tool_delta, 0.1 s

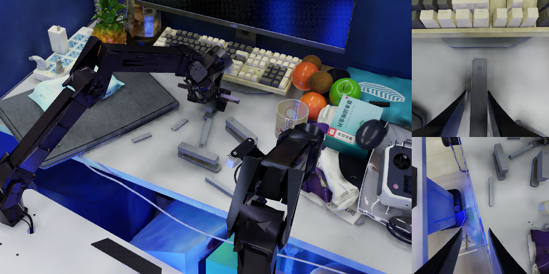R 89 924 802, -44 82 37, 66 1 75, 39. L 19 1010 1204, 22 86 46, 91 -1 -42, 36. Camera 1024, 0 69 73, 100 0 0

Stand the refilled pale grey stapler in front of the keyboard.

R500500500500500500501 L502498499501500500499
